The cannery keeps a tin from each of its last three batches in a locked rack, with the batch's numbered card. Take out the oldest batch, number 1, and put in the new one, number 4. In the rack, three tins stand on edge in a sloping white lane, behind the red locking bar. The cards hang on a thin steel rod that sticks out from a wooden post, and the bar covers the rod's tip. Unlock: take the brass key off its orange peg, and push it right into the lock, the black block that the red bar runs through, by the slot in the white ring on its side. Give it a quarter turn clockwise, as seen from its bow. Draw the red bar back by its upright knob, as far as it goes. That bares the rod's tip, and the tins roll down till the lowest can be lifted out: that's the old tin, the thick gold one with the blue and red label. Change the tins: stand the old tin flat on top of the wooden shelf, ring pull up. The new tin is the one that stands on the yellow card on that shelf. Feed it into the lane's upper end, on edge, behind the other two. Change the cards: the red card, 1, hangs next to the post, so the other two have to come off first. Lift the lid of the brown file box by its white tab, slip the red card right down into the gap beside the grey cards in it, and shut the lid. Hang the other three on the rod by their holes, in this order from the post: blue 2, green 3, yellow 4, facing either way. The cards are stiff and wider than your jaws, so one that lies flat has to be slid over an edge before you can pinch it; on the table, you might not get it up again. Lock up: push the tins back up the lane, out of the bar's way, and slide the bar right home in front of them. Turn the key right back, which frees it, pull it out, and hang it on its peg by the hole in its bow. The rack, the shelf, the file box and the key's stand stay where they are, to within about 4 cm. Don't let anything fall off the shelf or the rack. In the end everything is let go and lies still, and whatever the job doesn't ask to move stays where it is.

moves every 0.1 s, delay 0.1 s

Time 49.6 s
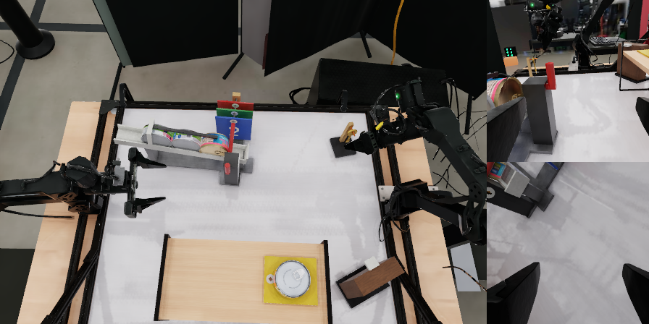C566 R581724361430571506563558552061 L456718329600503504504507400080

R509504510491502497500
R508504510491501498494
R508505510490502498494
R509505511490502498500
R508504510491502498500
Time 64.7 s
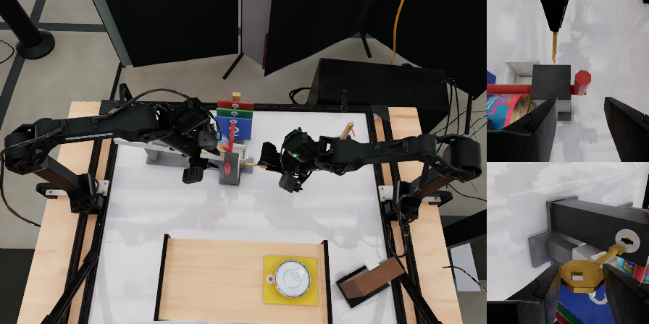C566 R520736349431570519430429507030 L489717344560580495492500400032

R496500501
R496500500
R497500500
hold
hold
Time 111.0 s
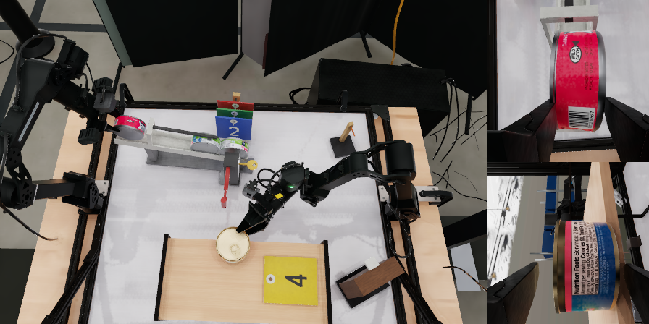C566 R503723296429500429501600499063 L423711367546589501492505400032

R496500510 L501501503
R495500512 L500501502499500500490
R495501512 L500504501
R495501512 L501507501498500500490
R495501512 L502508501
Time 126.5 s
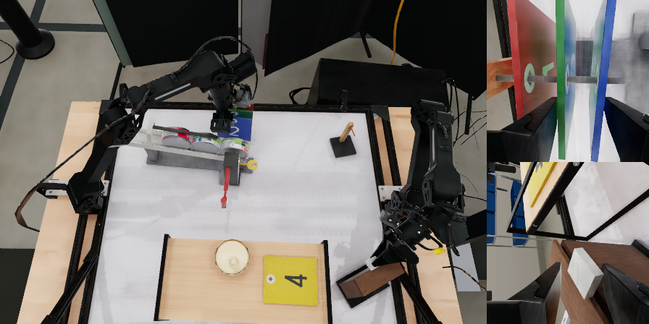C566 R587726280431550448520582553029 L494732388513599508492509401022

R503488495516492509500 L500500500500500500489
R503489494515492509500 L500501500500500500491
R503490494515492509500 L500500500500500500491
R504490493515492508500 L500501500500500500491
R504490492515493508500
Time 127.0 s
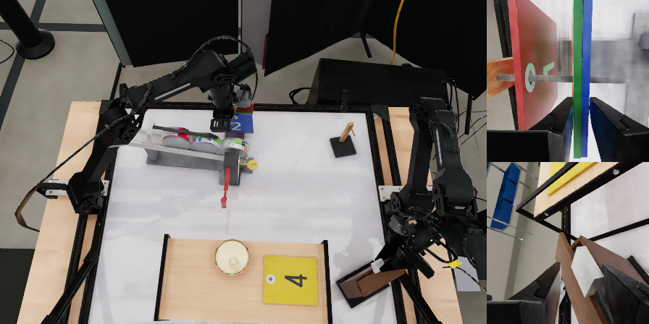C566 R589721278430553452499566575029 L494732388513599508492509401010

R504491491515492508500
R504493491516492508500
R504494492516492508500
R505495491515492508500
R505496491516491508500
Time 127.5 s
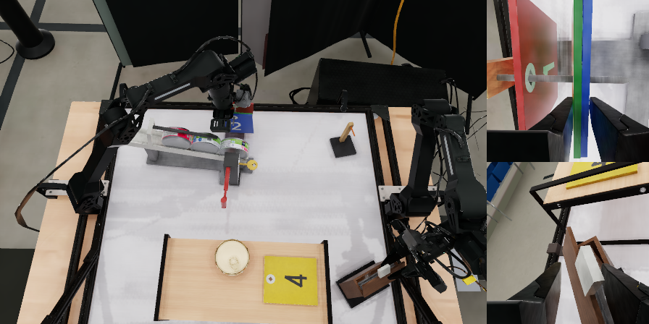C566 R591717273429556458480542589029 L494732388513599508492509401010

R505497491516491508500
R504498491516492507500
R504498491515492507500
R503499494509495505500
R503500495509495504500
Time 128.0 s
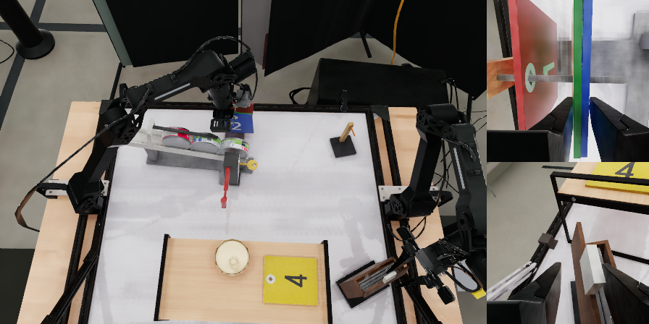C566 R593717269428557462463514592029 L494732388513599508492509401010

R503500494510495504500
R503500494510495504500
R503501494510494504500
R502501495509495504500
R503501495509495504500
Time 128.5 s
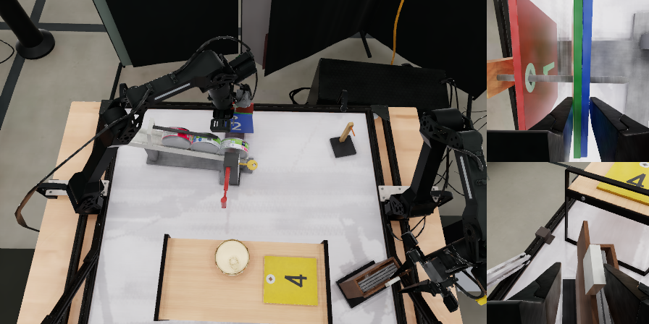C566 R595717266427558465454496589029 L494732388513599508492509401010

R502501496507496503500
R502501496507496503500
R502501496507496503500
R502501496507496503500
R502502496507496503500
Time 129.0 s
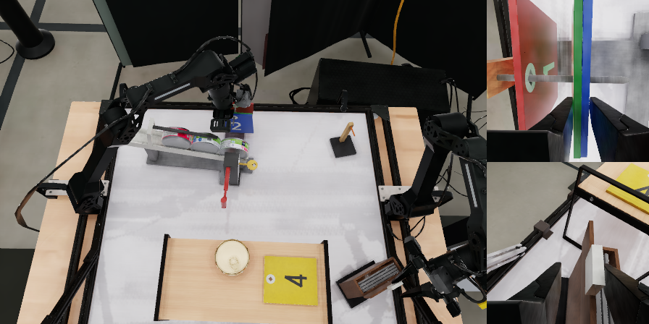C566 R596718264426559467448482584029 L494732388513599508492509401010

R502501497506497502500
R502501497506497502500
R502501496507497503500
R502503496507496503500
R502502496507496503500
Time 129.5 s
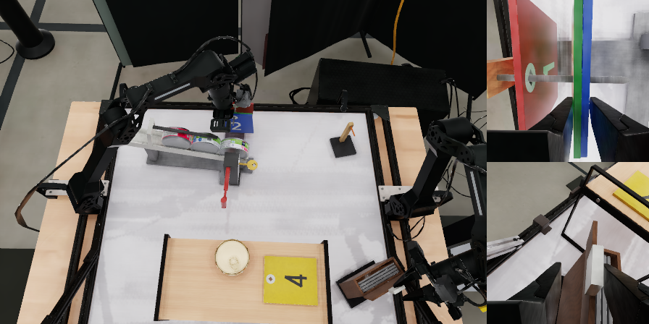C566 R597718263425559469445470578029 L494732388513599508492509401010

R501502498506497502500
R500501499503498501500
hold
hold
hold
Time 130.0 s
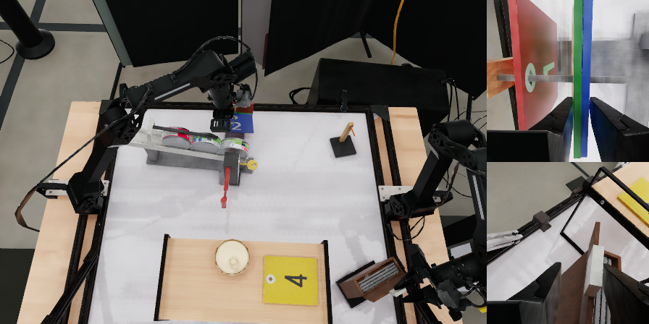C566 R597719262425559470442464573029 L494732388513599508492509401010

hold
R499498501496503498500 L499499499
R499497503492505497500 L500498500
R500491500494503498500 L499499494499500500491
R502488498 L499498489497500500491
R502485496 L499499486497500500491
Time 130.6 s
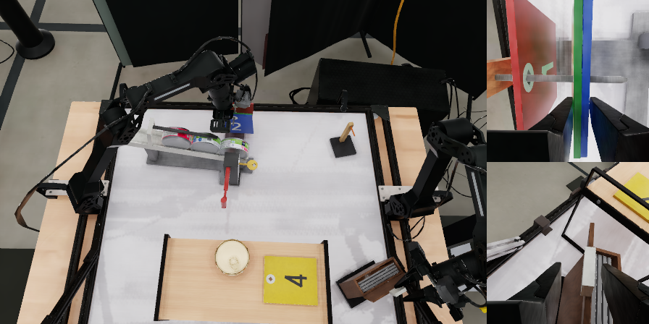C566 R597717262425559469445471578029 L494732387513599508492509401010

R502486495 L499499487497500500491
R502486495 L498500488497500500491
R502486495 L499499489497500500491
R502487496 L499499490497500500491
R498491502500502499500 L499500489497500500491
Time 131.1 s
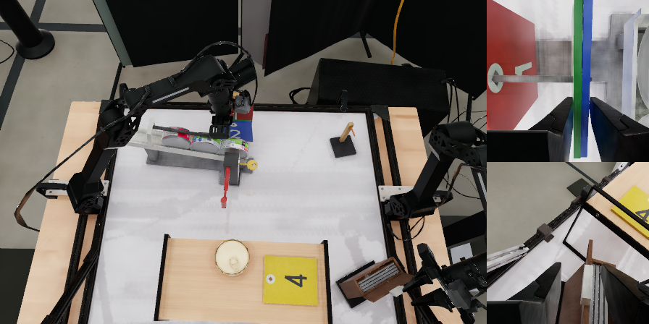C566 R598710260425559469444471578029 L494732381512599502492503400010

R493494509500503498500 L498499486497500500491
R490496511501504497500 L498499486497500500491
R491498511501503497500 L493497493500504502491
R491499512501503497500 L488495498503509504491
R491499512501504498500 L486495501505511505491
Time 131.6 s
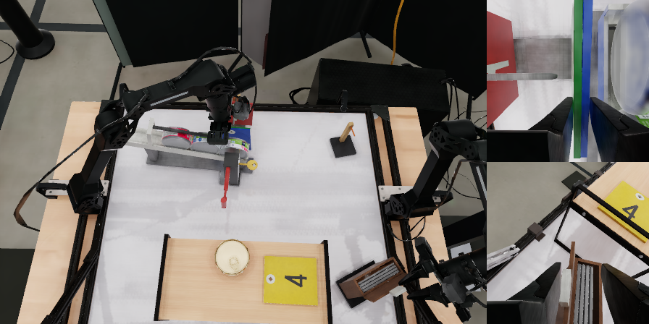C566 R595708264426562473447472580029 L492732376510599499489500401010

R491500512501504498500 L487495504505510504491
R491500512501503498500 L488495506504509504491
R491500512501503497500 L488495508504509504491
R491501511501503497500 L489495508504508504491
R491501511500504498500 L489495508504508503491
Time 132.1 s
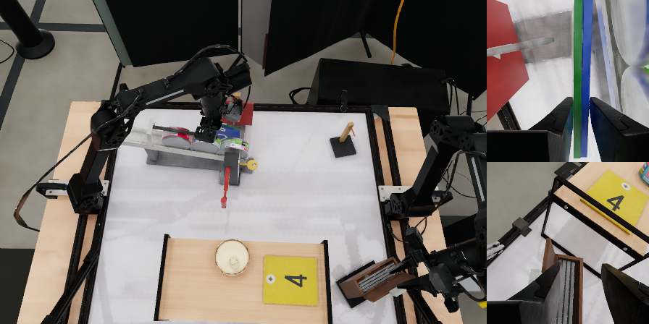C566 R590707269427565478451473583029 L486730378502600504471505404010

R491501512501504498500 L489495509504509503491
R491501512501503498500 L488495509504509504491
R491501511501503497500 L489495509504509504491
R491501512501503498500 L488495509504508503491
R491501512501503498500 L488494509503506502491
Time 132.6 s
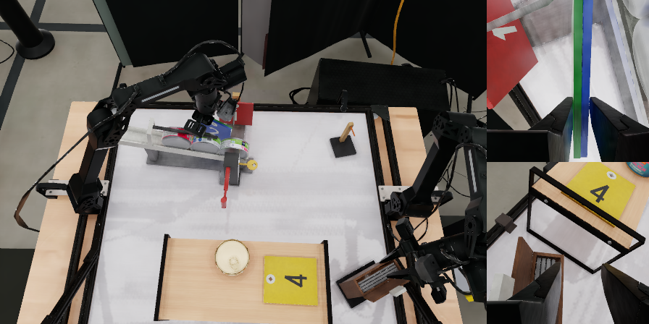C566 R586708275429568484455474586029 L480728383497599510457508410010

R491501512501503498500 L488494509503506502491
R491501511501503497500 L489495508503506502491
R491502511501504497500 L489495507502504501491
R491501512501503498500 L489494507
R491501512500503498500 L488493508501501500491
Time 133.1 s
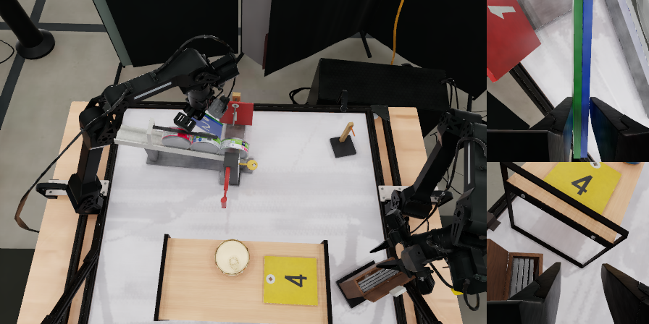C566 R581708281431572489459475588029 L474727387495599514448509415010

R491501511500503498500 L488494508
R491502512501504497500 L489494506499498498491
R491502512501503497500 L488493506497495496491
R491501512501503498500 L488492506496493495491
R492501511501503498500 L489492505496493495491
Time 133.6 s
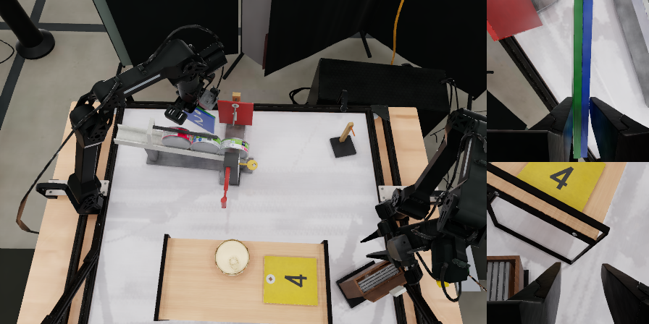C566 R576709287434575493463475590029 L468724390497599512452509413010

R492501511500503498500 L489492503495490493491
R492502511500503498500 L489491502493487491491
R491502512501503498500 L489491503493486491491
R491502512501503498500 L490492504494488492491
R491501512501503498500 L491493503495490493491
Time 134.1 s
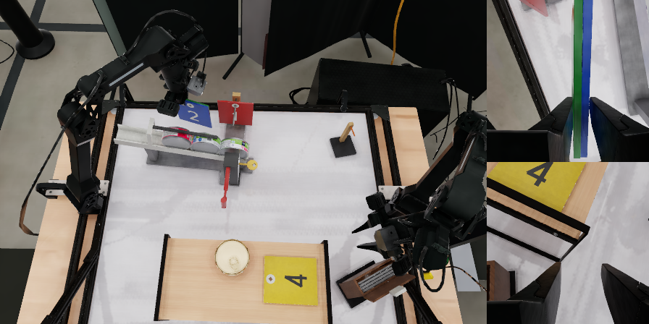C566 R572710292436577498468476592029 L463720392508600502471504404010

R492501512501503498500 L490492504496491493491
R492501512500503498500 L489492505496492494491
R491501512500503498500 L489492505497492495491
R491501511501503498500 L489492505497493495491
R492501511501503498500 L490493505498494495491
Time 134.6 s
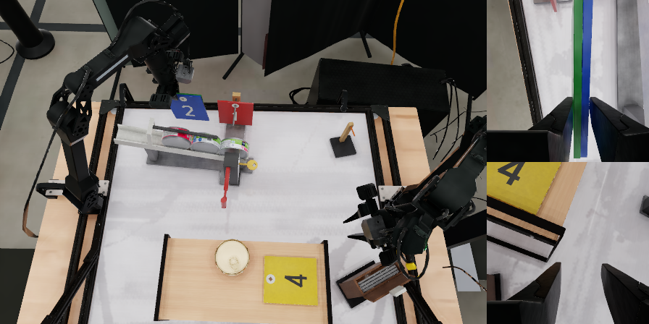C566 R568710298439579502472477593029 L457717395518598497487500401010

R492501511500502498500 L491494505498495496491
R492501512500502498500 L494496503499498498491
R491501512500502498500 L499497501
R491502512500503498500 L501498499
R492501511500503498500
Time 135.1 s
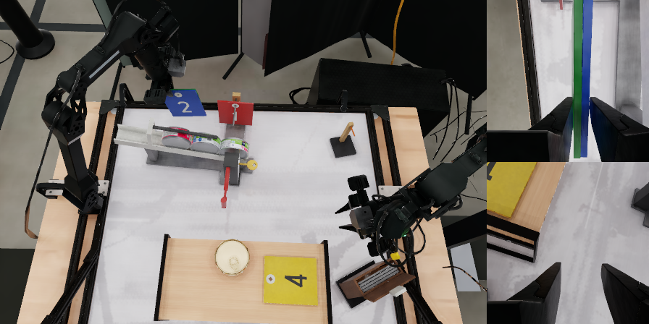C566 R564711304442581504475477594029 L454716396522598496492498400010

R492501511501502498500
R492501512500502499500
R491501512500503499500
R492501511500503498500
R492501512500502498500
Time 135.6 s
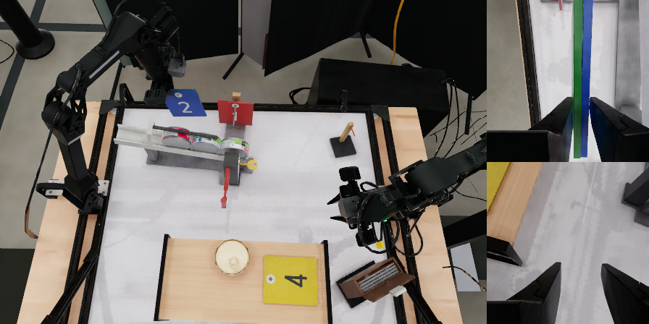C566 R559712310444583507480478595029 L454716396522597496492498400010

R492501513500502499500
R492501513500502499500
R492501511500502499500
R492502511500502498500
R492501512500502499500
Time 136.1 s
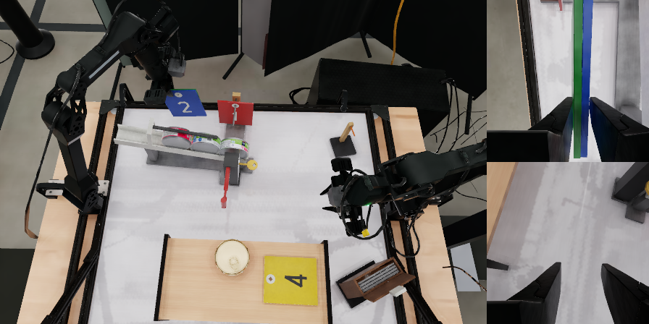C566 R556713316447584509483479596029 L455716396522597496492498400010

R491500513500503499500
R492501512
R492501512499502499500
R492501513
R492501513499502499500
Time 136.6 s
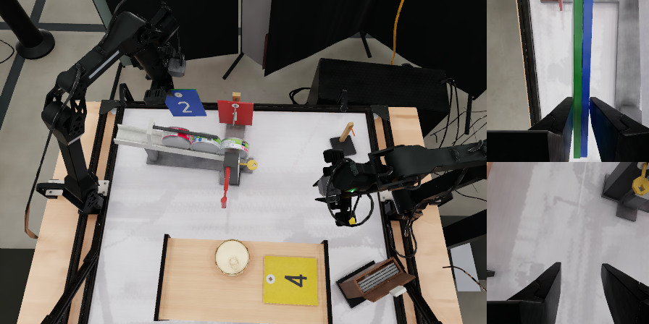C566 R552713322449585511486479597029 L455716396522597496492498400010

R493501511
R493501512500502499500
R493501512
R492500513499502499500
R492501512
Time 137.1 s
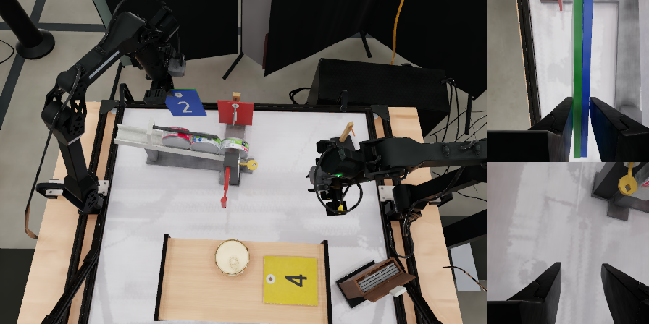C566 R548714328451586512489480597029 L455716396522597496492498400010

R493501512499502500500
R493501513
R493501513499501499500
R493501512499502499500
R493501512499502500495
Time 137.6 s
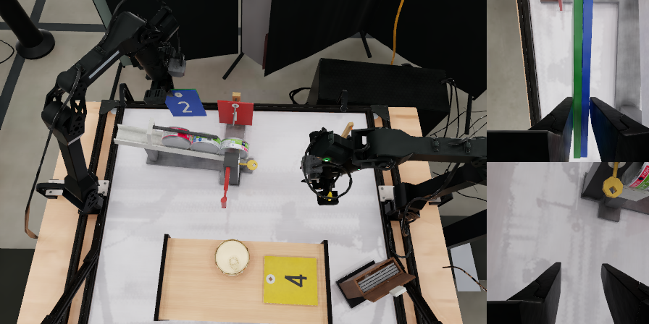C566 R544715335452587512492482598029 L455716396522597496492498400010

R493501513499501500495
R493501514498501500500
R493501513
R493501512499501500500
R493501513499502500500
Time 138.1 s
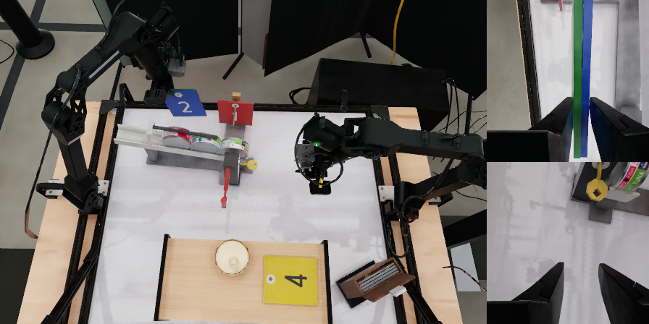C566 R541716341452587511494485599025 L455716396522597496492498400010

R493501513
R494501513499501500500
R493501513499501500500
R493501513498501500500
R493501513
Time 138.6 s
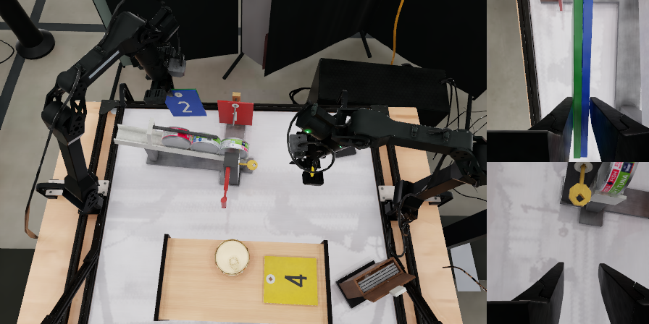C566 R538716347453588510497487599025 L455716396522597496492498400010

R493501513499501501500
R493501512
R493501513499501501500
R493501513498501501500
R494502513
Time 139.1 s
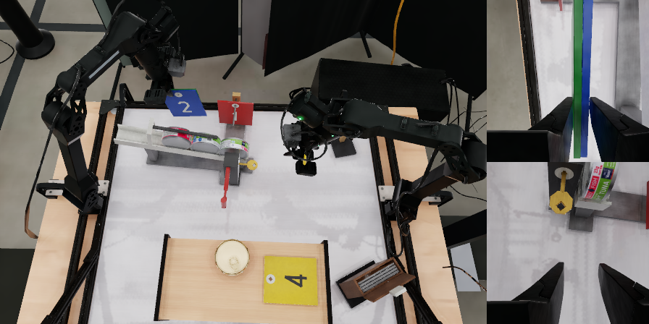C566 R534717354452587509498489599025 L455716396522597496492498400010

R493501513499501500500
R493501513
R493501513499501501500
R494502513
R494502513499501501500
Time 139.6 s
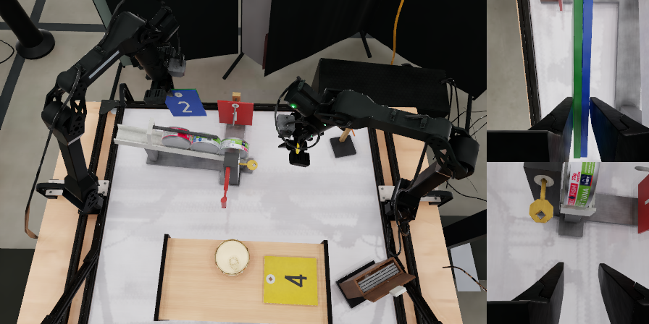C566 R531718360451587508500491600025 L455716396522597496492498400010

R493501513
R493502513498501500500
R493501513
R494502513499501501500
R494502513
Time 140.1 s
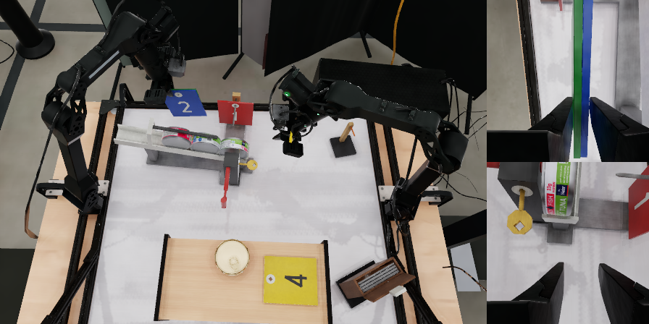C566 R527719367451587507502493600025 L455716396522597496492498400010

R493502513499501501500
R493501513
R493501513499501501500
R494501513
R494501513499501501500
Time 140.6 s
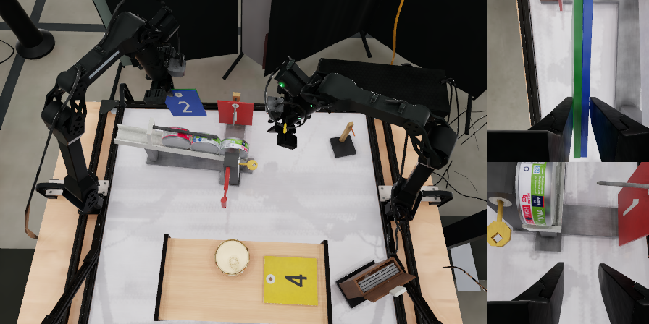C566 R524720373449586506504495600025 L455716396522597496492498400010

R493502513
R494502513499501501500
R493501513498501501500
R493501513
R493501513499500502500
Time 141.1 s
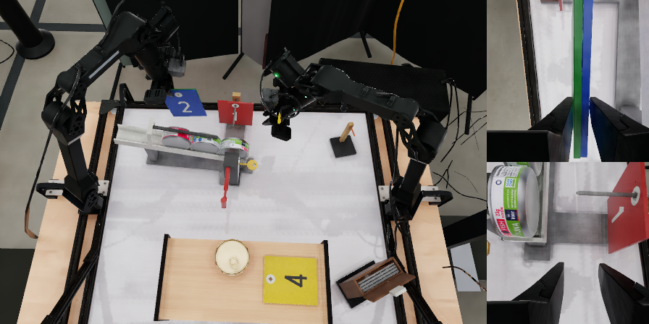C566 R521721379448585505506497600025 L455716396522597496492498400010

R494502512
R494502511
R495501510499501501500
R496501509
R496501508
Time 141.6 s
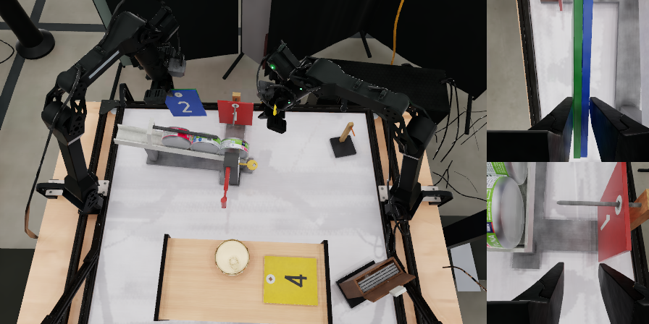C566 R518722385446584504506499600025 L455716396522597496492498400010

R496500508
R497501506500500501500
R497501506
R497501506
R497501505499500501500
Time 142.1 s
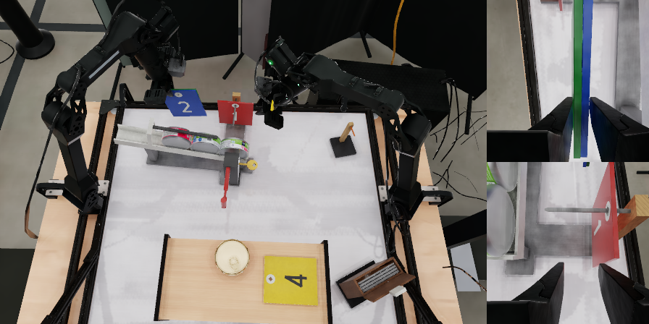C566 R516722388445584504507499600025 L455716396522597496492498400010

R498501505
R498501504
R498500504
R498501505
R497500505500501501500
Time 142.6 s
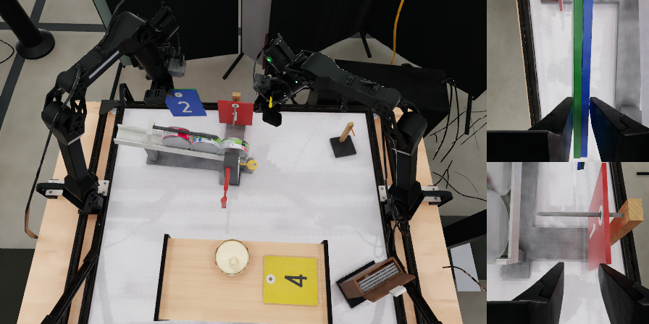C566 R515723390445583504507500600025 L455716396522597496492498400010

R498500504
R498501504
R497501505
R498501505
R499500504
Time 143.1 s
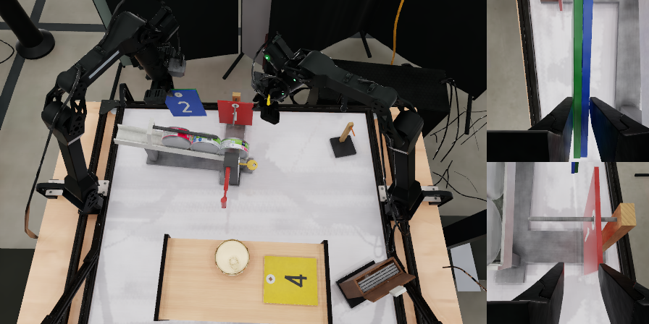C566 R514723392444583504507500600025 L455716396522597496492498400010

hold
hold
hold
hold
R498503504
R497505507
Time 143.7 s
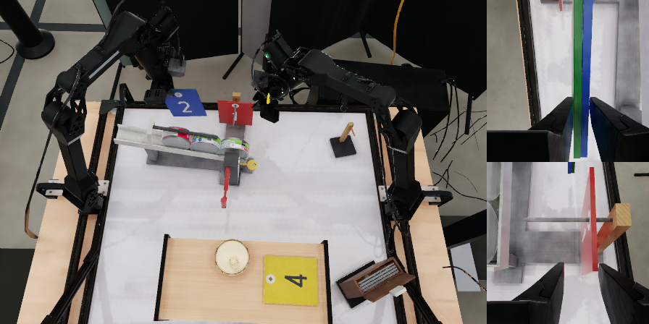C566 R513723393444583504508500600025 L455716396522597496492498400010

R498505509
R499504509
R497504505
R496506502
R496506500
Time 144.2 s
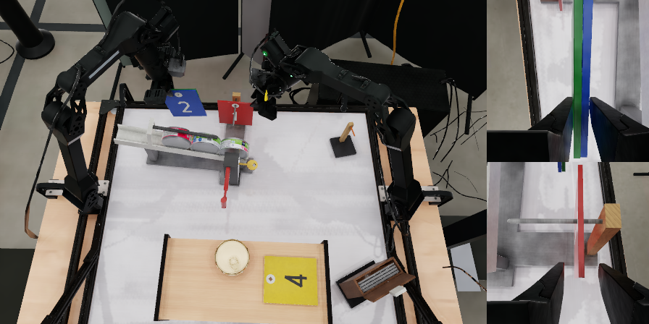C566 R512726397444583504508500600024 L455716396522597496492498400010

R496505501
R497504501
R497504501
R498504501
R498504501
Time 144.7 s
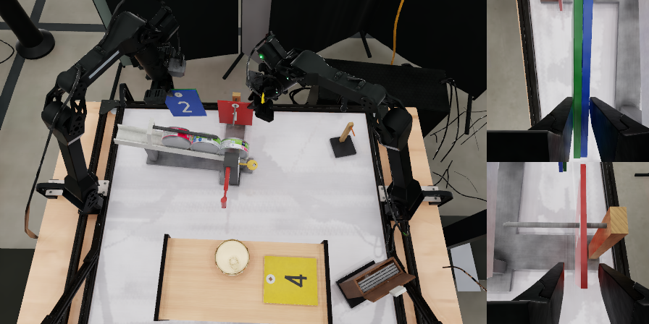C566 R510728397444583504507500600024 L455716396522597496492498400010

R497504501
R497504501
R498503500
R498503501499500501495
R498503501499500501495
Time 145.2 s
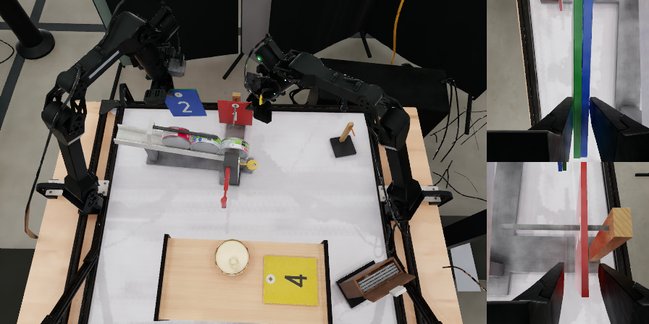C566 R509730397444583504507500600024 L455716396522597496492498400010

R498504501
R497504500
R498503500
R499502500
hold
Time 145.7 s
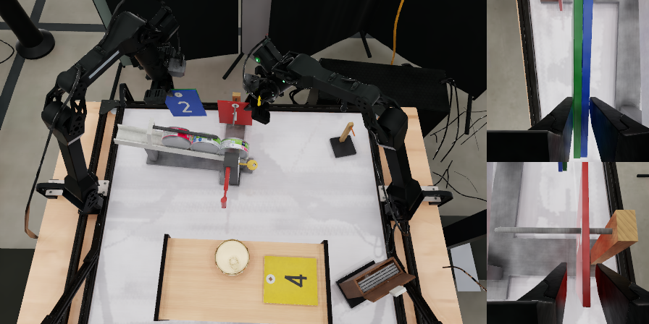C566 R508732397443582503507501600020 L455716396522597496492498400010

R501500501500501500480
R500500500500501499480
R500500500500500500491
hold
hold
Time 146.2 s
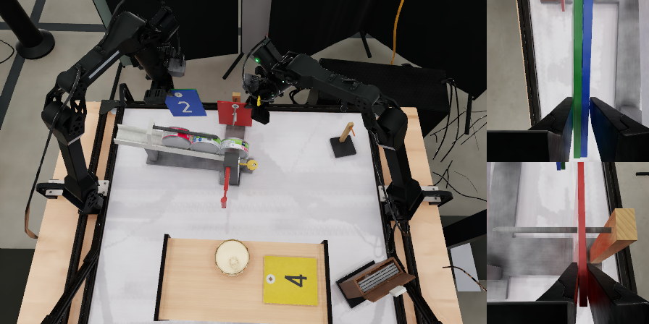C566 R508732397444583503508501600005 L455716396522597496492498400010

hold
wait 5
R500499500 L500500500498492500491
L500500500496483500491
R499499495 L500500500495479500491
R499499488 L499500500494480500491
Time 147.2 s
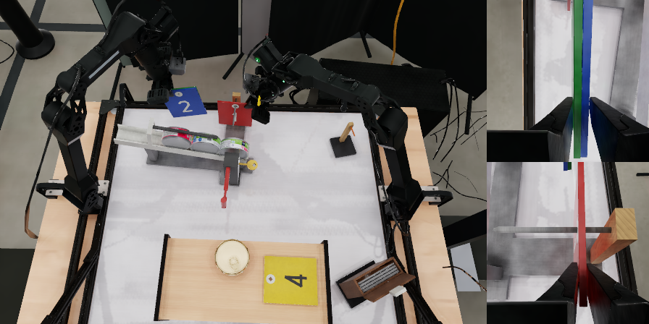C566 R508732397444583503508501600005 L455716396522597496507495400010

R499500485 L499499500495480500491
R499500487 L500499500495480500491
R499499487 L500500501495480500491
R499500486 L500500500495480500491
R499500486 L500500500495480500491
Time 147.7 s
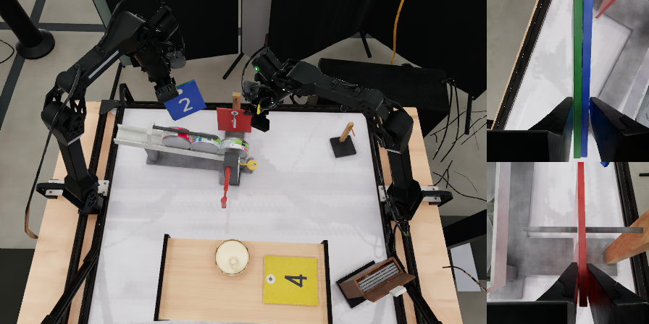C566 R507732390444583503507501600005 L455715396523597496540487409010

R499500487 L500500500494480500491
R499500487 L500501500494480500491
R498499486 L500500500495480500491
R499500486 L500500500495480500491
R499500487 L500500500495480500491
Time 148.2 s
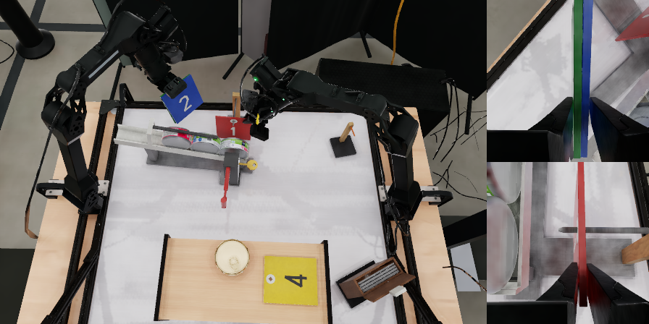C566 R507732383444583503507501600005 L455715396523597496569481430010

R499500486 L500500500495480500491
R499499486 L499500500495480500491
R499500486 L500500500495480500491
R499500486 L500500500494480500491
R503498490501501499496 L500500500494480500491
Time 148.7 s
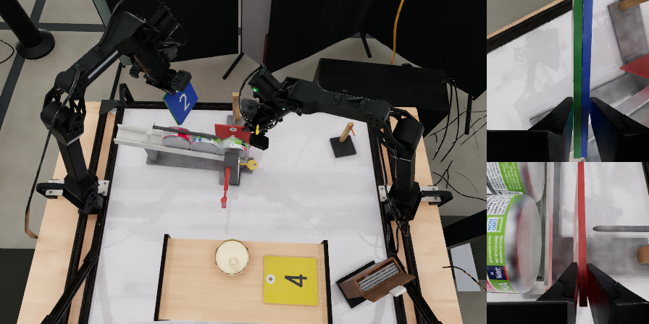C566 R507732376444583503507501600005 L455715396523597496589477460010

R509495492 L500499500495480500491
R511494494503501499496 L500500500495480501491
R512495494503501499496 L500500500495480501491
R513494496503501499496 L500500500495480500491
R513493498503501498496 L499500500495480500491
